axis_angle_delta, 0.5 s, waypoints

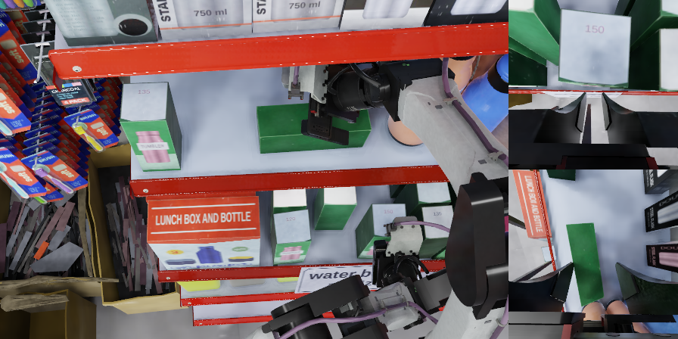R 441 -110 102, 32 66 -68, 94 -18 28, 87. L 241 -265 -206, 79 -8 -61, -6 -100 5, 31. Camera 18 32 884, 38 -4 -93, -11 -99 0

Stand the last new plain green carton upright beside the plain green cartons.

right position: -0.5 0.9 -1.2; rotation: 0.24 0.85 0.46 6.7
left position: -0.3 1.0 -0.3; rotation: 0.83 -0.56 0.03 4.2; gripper: 3.1
